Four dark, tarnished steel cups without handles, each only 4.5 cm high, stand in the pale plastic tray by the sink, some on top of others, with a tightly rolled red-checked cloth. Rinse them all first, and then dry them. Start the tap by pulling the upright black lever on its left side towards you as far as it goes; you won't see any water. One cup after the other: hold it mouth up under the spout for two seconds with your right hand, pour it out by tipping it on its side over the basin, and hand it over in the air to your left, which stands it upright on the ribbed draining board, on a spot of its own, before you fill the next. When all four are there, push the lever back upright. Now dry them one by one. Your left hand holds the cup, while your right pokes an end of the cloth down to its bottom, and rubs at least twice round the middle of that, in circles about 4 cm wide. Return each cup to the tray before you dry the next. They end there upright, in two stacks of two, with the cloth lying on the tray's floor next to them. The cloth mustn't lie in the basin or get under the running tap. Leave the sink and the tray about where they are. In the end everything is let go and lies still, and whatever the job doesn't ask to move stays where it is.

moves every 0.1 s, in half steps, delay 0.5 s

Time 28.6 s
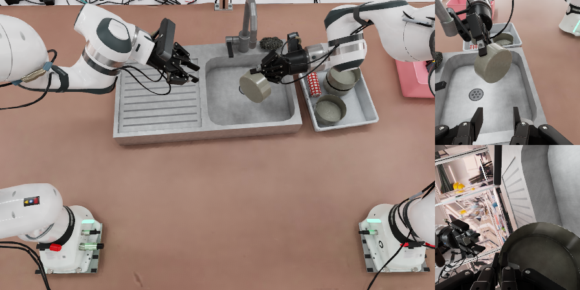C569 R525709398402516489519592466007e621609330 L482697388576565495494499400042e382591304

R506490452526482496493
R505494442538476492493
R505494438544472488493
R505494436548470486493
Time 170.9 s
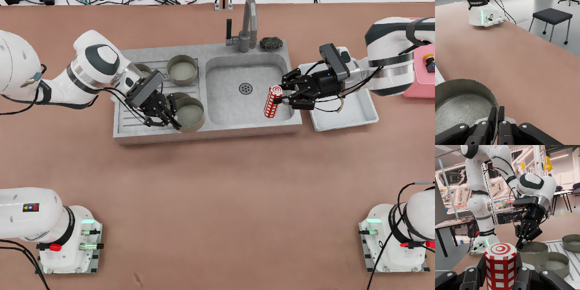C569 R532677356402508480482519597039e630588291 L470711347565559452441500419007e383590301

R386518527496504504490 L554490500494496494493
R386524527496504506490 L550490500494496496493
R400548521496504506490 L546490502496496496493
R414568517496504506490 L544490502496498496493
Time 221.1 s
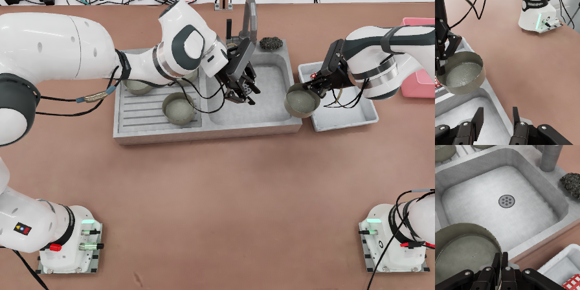C569 R576719390445580526544501590007e629588292 L523699367563572470455503411041e400601316

R588540511 L392502511500508502500
R580542509 L392504511502508502500
R566540507496496498493 L392506513502508502500
R556538508496496498493 L394506515502508502500
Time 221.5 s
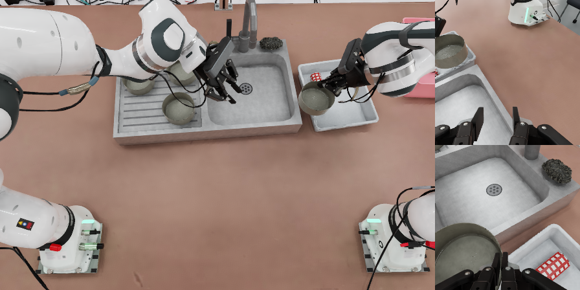C569 R589721393446580528546501589007e632588294 L509700368561571466450501413041e395598314

R546534508496494498493 L394508517502508502500
R542532510498494498493 L394510519502508504500
R538530512498494500493 L394512521502508504500
R536530512498494500493 L392514521502510506500
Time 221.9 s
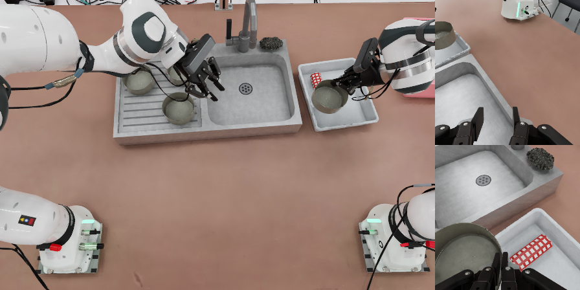C569 R601723395447580529548500588007e634588295 L496701372560571464448501415041e390596313

R528528510498494500493 L392516521502510506500
R520528508498494500493 L392516523502510506500
R512526506498492498493 L392518523502510506500
R508524504498492498493 L394520523502510506500
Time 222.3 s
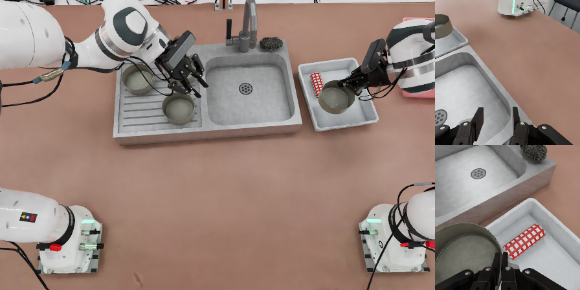C569 R607725396448580529549500587007e635589296 L483703377561570462447501415041e387596314

R508524506498492500493 L396520525502510506500
R508524504498492500493 L396522525502510506500
R508524504498494500493 L398524527500510506500
R510524504498494498493 L400526529500510506500
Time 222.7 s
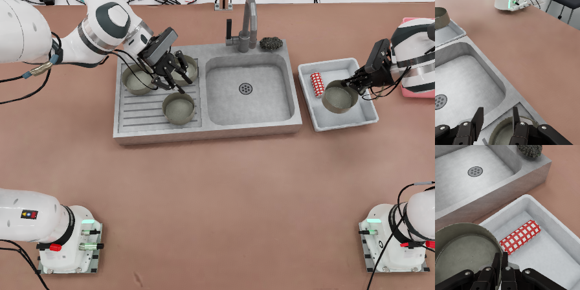C569 R609725396447580530549500587007e635589297 L469705381560570461445501416041e384596315

R510524504498494498493 L400526533498510504500
R510524506498494498493 L402528537498510504500
R510524506498494498493 L402528539498510504500
R510524504498494498493 L404530541498512504500
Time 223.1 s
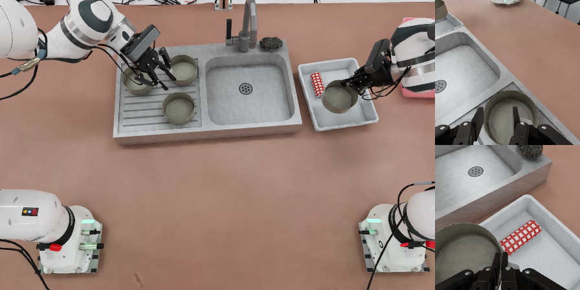C569 R609725396447580529549500587007e635589297 L456707386559571461444501417041e380596316

R510524504498494498493 L404530539498512504500
R510524504498494498493 L404530539498512504500
R510524504498494498493 L402530539498510504500
R510524504498494498493 L402528539498510504500
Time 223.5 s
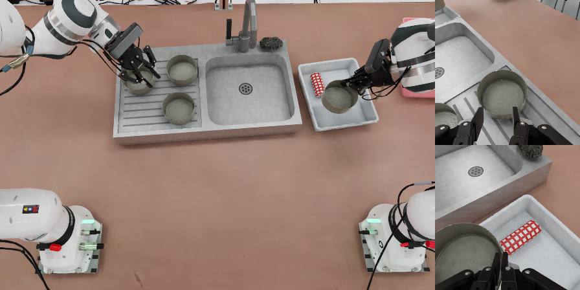C569 R609725396447580529549500587007e635589297 L442709390558571461443501418041e377597318

R510522506498494500493 L426522529498510504500
R506516506 L434522525496510504500
R502510504 L440520521496510504500
R498502502 L450518516498510504500
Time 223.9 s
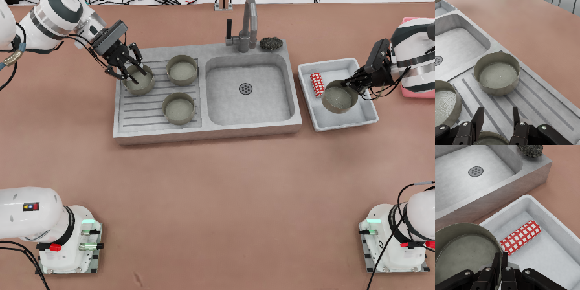C569 R609725396447580529549500587007e636589298 L430712395557571460441501419041e374600322

R494498500 L450518516498510504500
R494496498 L450518514498510504500
R494496498 L456516510498510506500
R494496498 L458516510498510506500
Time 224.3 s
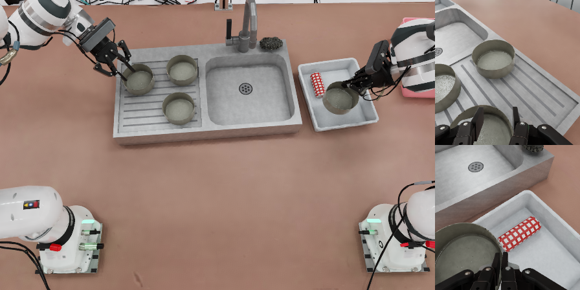C569 R611728397447580528547501588007e636590300 L421714399557571459441501419041e371602326

R494496498 L460516508498508506500
R494496498 L462516508498508504500
R496498498 L464514506498508504500
L464514504498510504500
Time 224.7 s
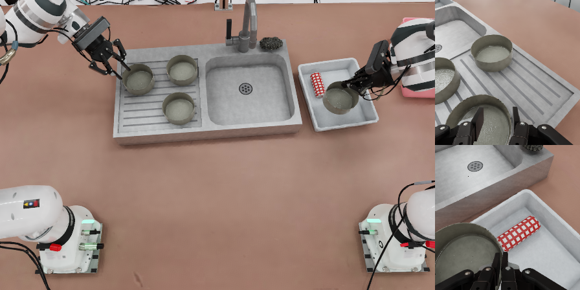C569 R611729397447580527547501588007e636590301 L416715401557571458440501420041e370604328

L462516504498510506500
L462516506496508506500
L468514504496508506500
L472514502496508504500
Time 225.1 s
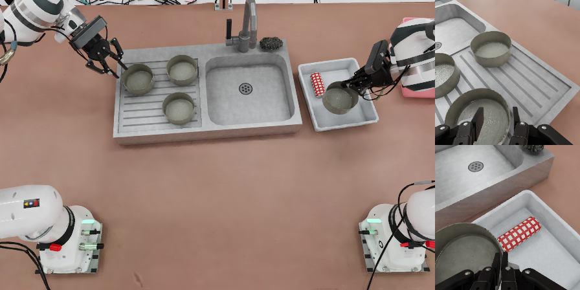C569 R610729397447580527546501589007e636590301 L414715403557571458440501420041e369605329

L476512500498508504500
L478512500498508506500
L478512500498508506500
L478512500498508506500
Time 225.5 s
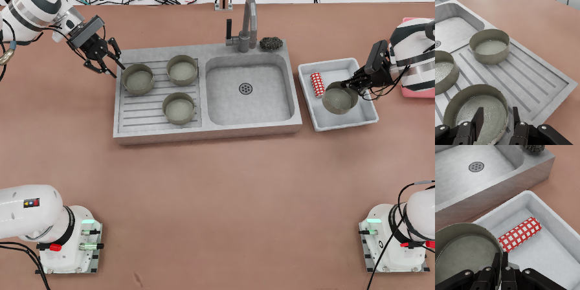C569 R610728397447580527546501589007e636590301 L412716403557571458439501420041e368605330

L478512498498508506500
L478512498498508506500
L478512498498508506500
L478512498498508506500
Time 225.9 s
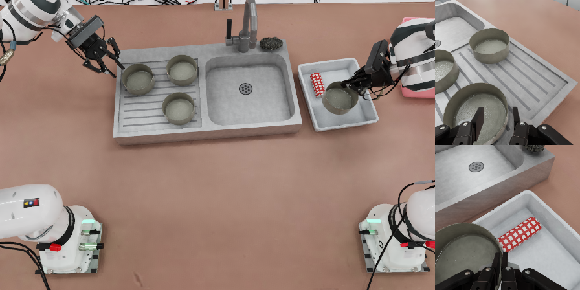C569 R610728397446580527546501589007e636590301 L411716404557571458439501421041e368606330

L478512498498508506500
L482510500498506504500
L490508502
L496504502
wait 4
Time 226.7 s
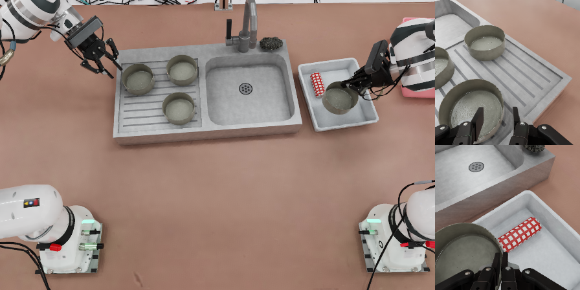C569 R610728397446580527546501589007e636590301 L409717404554571456437499422041e368607331

R498514496
R498530494
R496554492
R494576492
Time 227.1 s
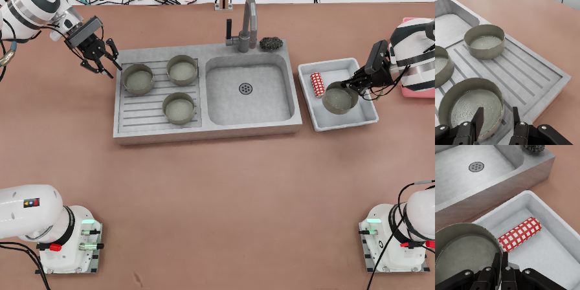C569 R610728397446580527546501589007e636590302 L409717404554571455437499422041e368607331

R494588492
R498590496
R500572504
R500560514
R502550518502506496493
R502542518502506496493
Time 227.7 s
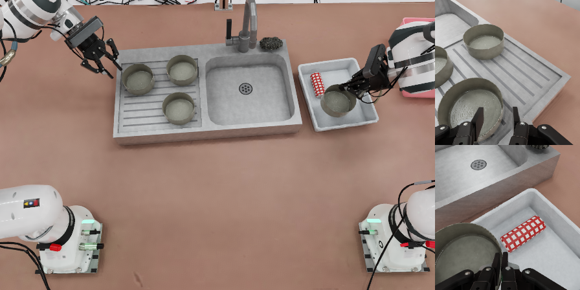C569 R609734395445579527545501589007e636592305 L409717404553572455437499423041e368607332

R504540516502504496493
R504538514
R504538514
R504534512
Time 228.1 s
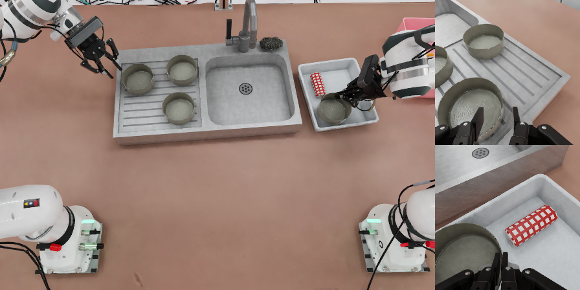C569 R609742393445580526545502589007e635594311 L409717404553572455437499423041e368607332

R504534512500506498493
R504536512500506498493
R504536512500506498493
R506532512
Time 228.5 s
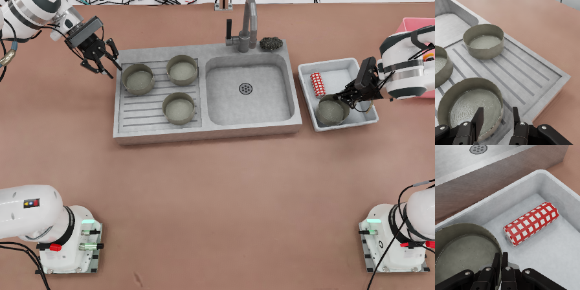C569 R608745394445580526544502590007e635596314 L409717404553572455437499423041e368607332

R506526512
R504522512
R504518512
R504518510
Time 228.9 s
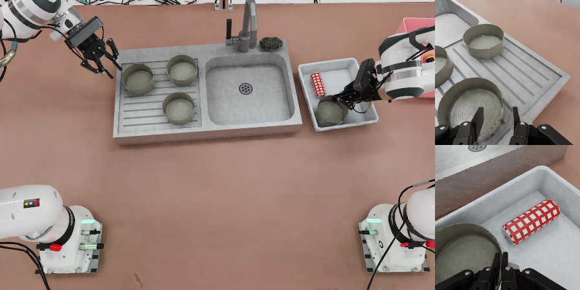C569 R608747394445580526545502589007e635597316 L409717404553572455437499423041e368607332

R504518510
R504518508
R504518508
R504518508
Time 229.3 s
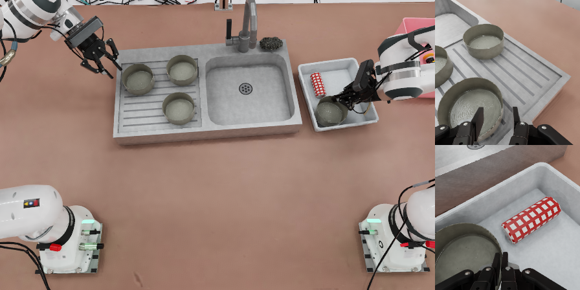C569 R609748394445580526545502589007e635598318 L409717404553572455437499423041e368607332

R504518508
R504518508
R504518508
R502514506
R502510506
R502504504
R502504502
R502504500
R502504500
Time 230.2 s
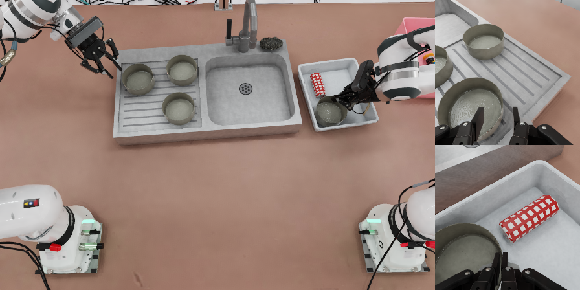C569 R609750395446580527547502588007e635599319 L409717404553572455437499423041e368607332

R502504500
R502504500
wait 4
R500504500500498498534
R500504500500498498534
R500504500500498498534
R498500500500500500521
R498498500500500500510
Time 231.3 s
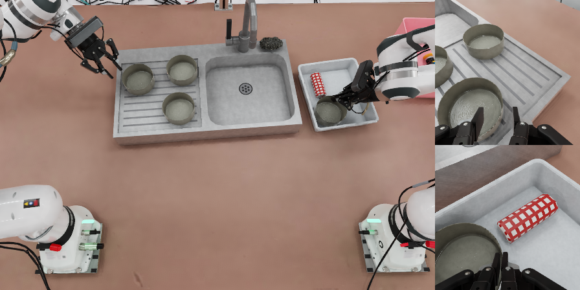C569 R609750395446580527547501588007e635599319 L409717404553572455437499423041e368607332

R498496500
R498494500
R498494500
R498494500
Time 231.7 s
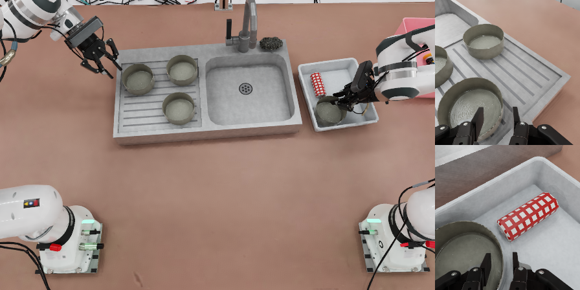C569 R609751395447580527546501589042e635599320 L409717404553572455437499423041e368607332

R498494500
R498494500
R498494500
R498494500
R498496498
R504480494
R510464490
R524426482
R538388472
R534380476490512496500
R520384480484524492500
R498416490476532486500
R482450502472536480500
R470478510468538478500
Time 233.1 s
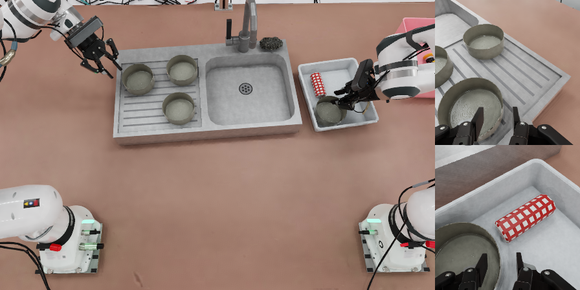C569 R611748396448581527546500589042e635597316 L409717404553572455437499423041e368607331

R466492518468540478500
R468496528468542478500
R474498538468542478500
R478502544468542478500
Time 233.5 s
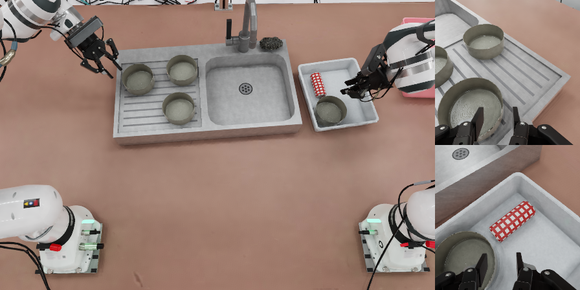C569 R614733399456586526558505581042e635592306 L409717404553572455437499423041e368607331

R482508546468542478500
R482512546466542478500
R484512548466542476500
R484512550464542476500
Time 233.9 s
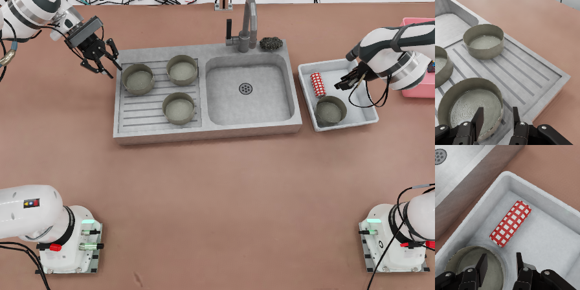C569 R607731403473594518576510564042e631592306 L409717404553572455437499423041e368607331

R486510552464542474500
R486510552466542472500
R490510552466542470500
R500512542476530476500
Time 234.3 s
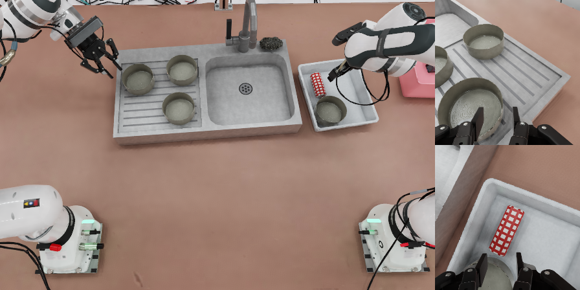C569 R603730408483598509587511548042e628594310 L409717404553572455437499423041e368607331

R504518538480524478500
R510522532482522478500
R516516520484516480500
R518518516488512482500
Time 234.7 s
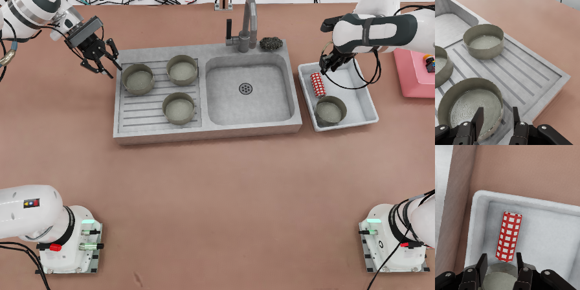C569 R597730415493599493597509525042e623600319 L409717404553572455437499423041e368607331

R520520512492508486500
R522520506494506486500
R524516504496504486500
R522514502496504488514
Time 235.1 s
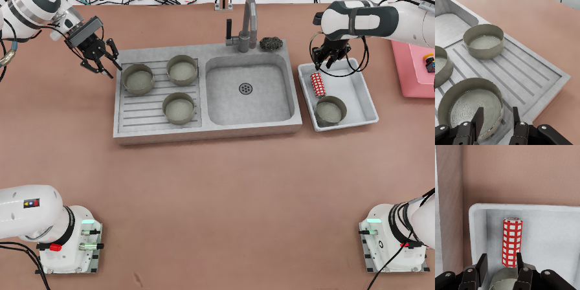C569 R595732418496599486599506515042e619605325 L409717404553572455437499423041e368607331

R522516500496504488514
R522516500496504488512
R522514500498504488500
R522510502498502488500
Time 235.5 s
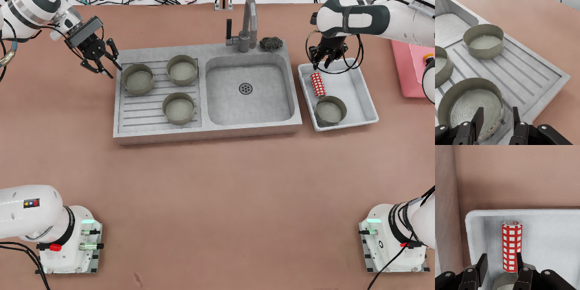C569 R595735420497599484599505513042e618609328 L409717404553572455437499423041e368607331

R520506502498502490500
R520502504498502490500
R520502504498502490500
R520502502498502490500
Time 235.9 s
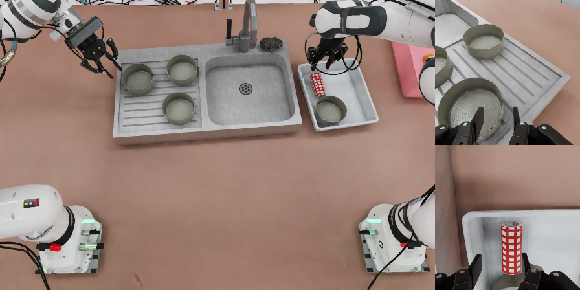C569 R595737419498599483599504512056e618610329 L409717404553572455437499423041e368607331

R522502502498502490500
R522502500498502490500
R522502500498502490500
R522502500498502490500
